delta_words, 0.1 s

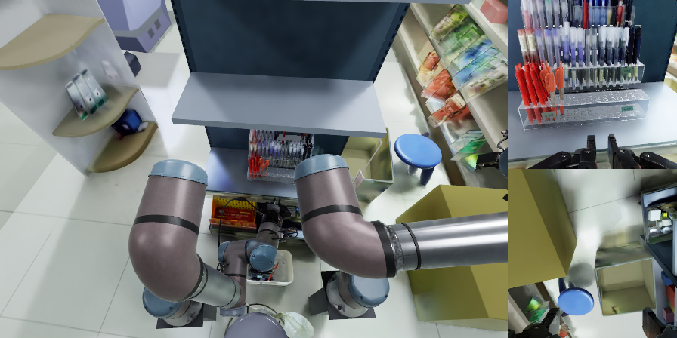R 668 566 374, 19 88 44, -93 1 38, 87. L 75 886 441, 21 47 86, 97 1 -24, 16. Camera 998, -2 82 57, 100 2 0

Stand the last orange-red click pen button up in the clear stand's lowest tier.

R right 0 open 1 L right 6 down 13 near 1 cw 3 tipleft 6 close 1
